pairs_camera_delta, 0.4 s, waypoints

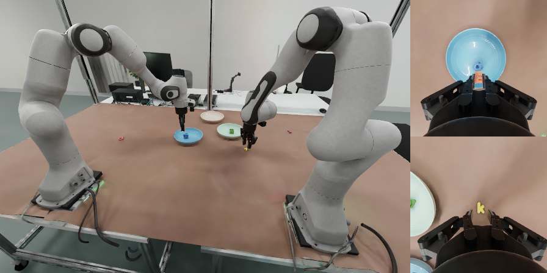R 256 47 1031, 0 85 53, 42 48 -77, 40. L -148 -59 1108, 0 85 52, 10 52 -85, 18. Camera 625, 0 -85 -53

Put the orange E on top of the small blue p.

R: position x=+4 y=+9 z=+5 rotation rx=+0.1 ry=+0.1 rz=+0.1 | L: position x=+17 y=+13 z=+11 rotation rx=+0.0 ry=-0.1 rz=+0.0 grip=-18
